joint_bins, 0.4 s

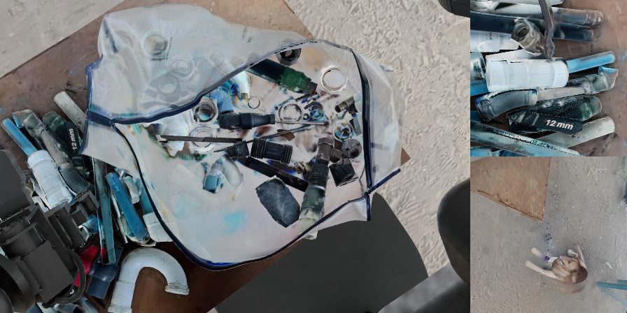R joints 23 -11 -31 -155 1 72 47, 366 -326 241, 78 24 -58, 28 -96 -2, 105. L joints 2 51 9 -113 106 77 55, 378 363 132, 37 -2 -93, -4 -100 1, 64. Camera 164 182 970, 17 -11 -98, -54 -84 0

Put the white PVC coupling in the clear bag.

128 128 128 128 128 128 128 255 109 145 95 143 138 110 128 140
